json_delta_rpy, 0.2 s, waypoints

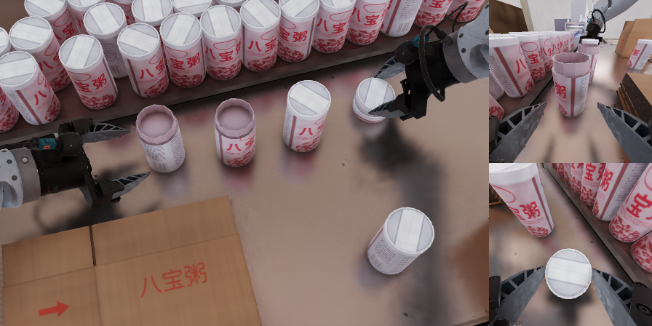R 521 -323 39, 27 54 -79, 89 -45 0, 64. L 514 92 54, 19 -88 -42, -98 -21 0, 82. Camera 113 26 797, 41 -12 -90, -28 -96 0

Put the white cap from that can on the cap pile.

{"right": {"position": {"x": 0.5, "y": 0.6, "z": -1.1}, "rotation": {"roll": -0.4, "pitch": -0.1, "yaw": -0.5}, "grip": 1.00}, "left": {"position": {"x": 0.9, "y": 0.0, "z": 1.9}, "rotation": {"roll": -0.2, "pitch": -0.1, "yaw": 0.1}, "grip": 1.00}}
